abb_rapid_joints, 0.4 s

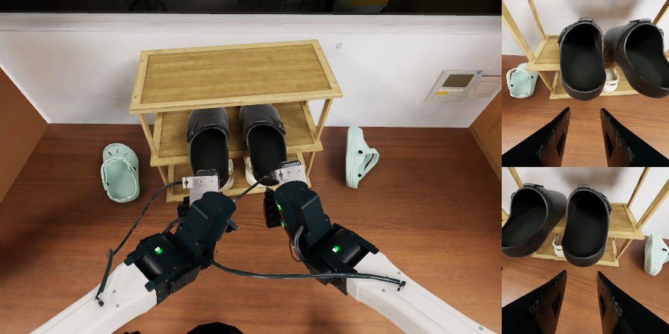R joints 40 71 52 -12 22 15, 333 -44 235, 85 22 -48, 24 -97 -2, 42. L joints -41 65 49 -22 -37 -25, 312 108 233, 87 3 -49, 4 -100 1, 41. Camera -11 9 786, 59 1 -80, 2 -100 0
T_ROB_R: MoveAbsJ [40.2,71.3,52.1,-12.1,22.4,14.6], vmax, fine, tool0;
T_ROB_R: g_MoveTo 42.0;
T_ROB_L: MoveAbsJ [-40.9,65.1,49.2,-21.8,-36.9,-25.5], vmax, fine, tool0;
T_ROB_L: g_MoveTo 41.4;

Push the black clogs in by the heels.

T_ROB_R: MoveAbsJ [40.7,71.0,50.9,-12.6,22.1,14.1], vmax, fine, tool0;
T_ROB_R: g_MoveTo 42.2;
T_ROB_L: MoveAbsJ [-41.5,64.6,47.9,-21.8,-36.6,-25.5], vmax, fine, tool0;
T_ROB_L: g_MoveTo 41.8;
